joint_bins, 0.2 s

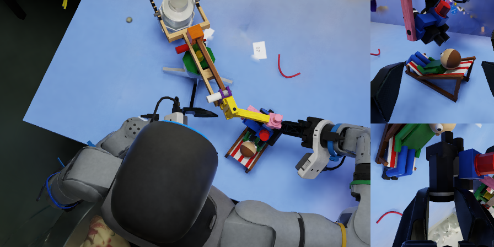R joints -44 -75 35 8 -85 -72 -33, 237 -161 131, 7 71 -71, -27 69 67, 24. L joints 12 28 -21 -30 -11 5 -41, 172 -23 111, 34 -94 -9, -94 -34 0, 79. Camera -14 -32 1008, 20 8 -98, 36 -93 0

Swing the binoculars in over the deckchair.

128 128 128 128 128 129 131 0 128 128 128 128 128 128 128 249
